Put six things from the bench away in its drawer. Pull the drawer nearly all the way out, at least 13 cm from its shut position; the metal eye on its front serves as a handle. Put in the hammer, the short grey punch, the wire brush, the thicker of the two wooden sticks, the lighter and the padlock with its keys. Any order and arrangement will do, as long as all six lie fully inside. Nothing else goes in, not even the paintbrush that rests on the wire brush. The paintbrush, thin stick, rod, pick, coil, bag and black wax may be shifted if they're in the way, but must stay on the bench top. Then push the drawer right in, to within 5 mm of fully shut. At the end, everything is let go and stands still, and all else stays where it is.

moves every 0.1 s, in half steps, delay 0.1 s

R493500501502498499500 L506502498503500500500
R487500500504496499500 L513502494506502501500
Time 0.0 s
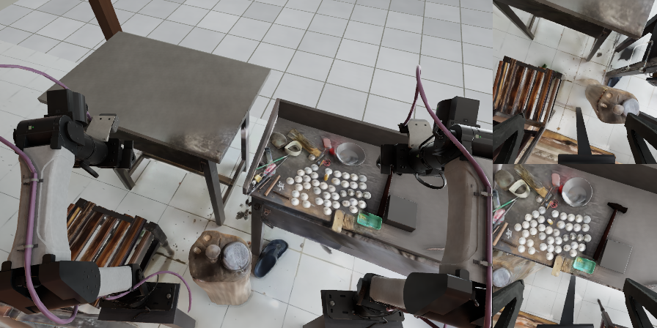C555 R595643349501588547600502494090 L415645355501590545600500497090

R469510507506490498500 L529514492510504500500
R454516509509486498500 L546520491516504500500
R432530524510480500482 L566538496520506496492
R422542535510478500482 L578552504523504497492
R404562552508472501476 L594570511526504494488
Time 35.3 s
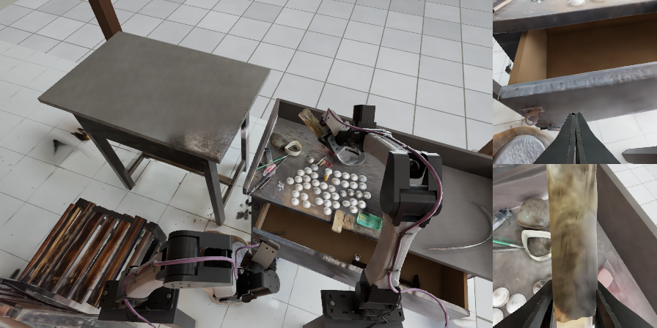C555 R569690411460570560572484567032 L518726323542545579587505451000

R555490371463450458490 L483536517512480483500
R545510381464456465490 L472534510509488492500
R535522394466460471490 L471530505506490498500
R521526418474470480490 L478514505505492496500
R513530440477478488490 L483504504505494496500
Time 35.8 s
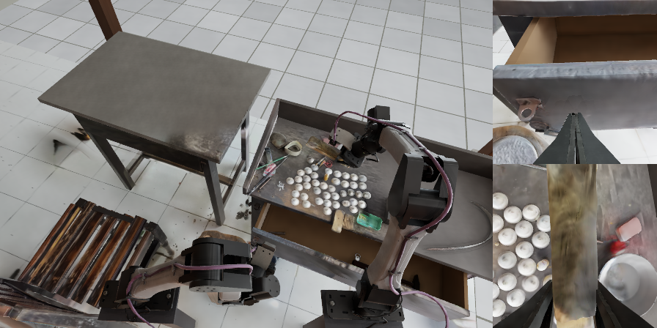C555 R580695391467589531551489585032 L517733325537539584591501459000

R504522461485486494490 L485502504505494496500
R502516470489490499490 L483504504504494499500
R501510479492494499490 L481506502506494501500
R499504483493496501490 L480508504504494502500
R499502486494496502490 L481506502504494502500
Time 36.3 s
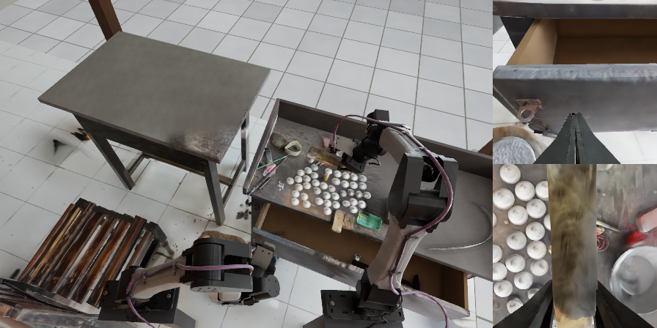C555 R581698386470592525544491589032 L517733326537538585592500460000

R497502487494496502490 L488504502
R498502488495498504490 L496500501
R497500493
R497498497
R494498499
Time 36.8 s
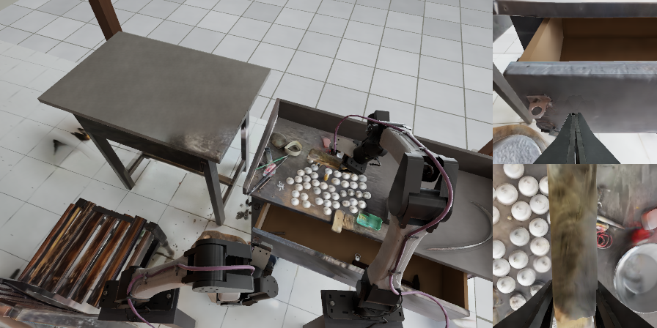C555 R581698385470593522543493590032 L515733326535536586593501462000

R496498501
R495498504
R497498503
hold
hold
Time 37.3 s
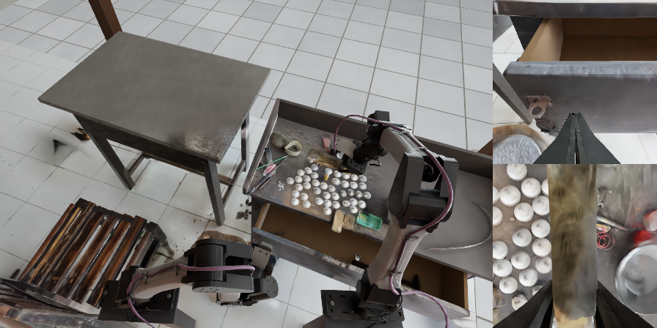C555 R581698385468592522543493590032 L515733326535536586593501462000

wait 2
R503490495502500499490
R506482488502500496490
R511476466502500493490
R517470448504498489490
R529468418500498484490
R538468404501498479490
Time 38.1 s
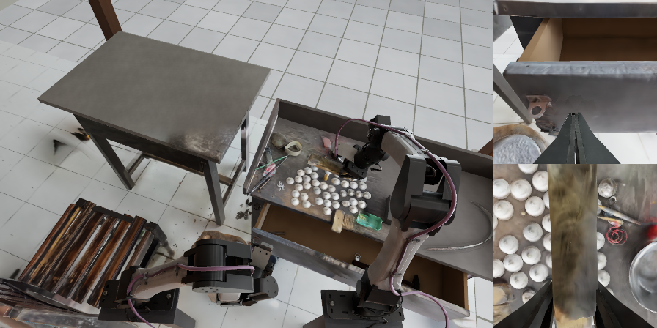C555 R581699379468593519543496590032 L515733326535536586593501462000

R547480377495498475490
R551492356490496472490
R556496344486496470490
R558496340485494469490
R560498338484492467490
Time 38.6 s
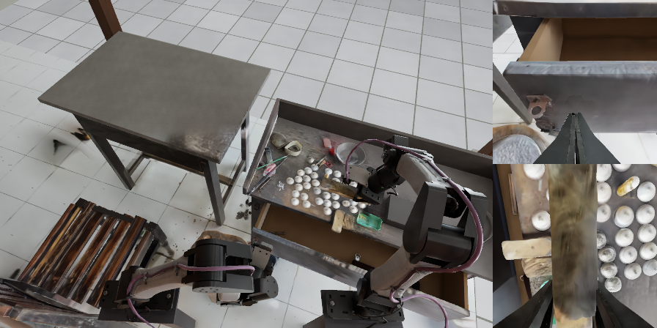C555 R589698353478597514543497590032 L515733326535536586593501462000

R558502337484492467490
R554512351485490469490
R550520364485490471490
R541528392487490474490
R538530410487490477490
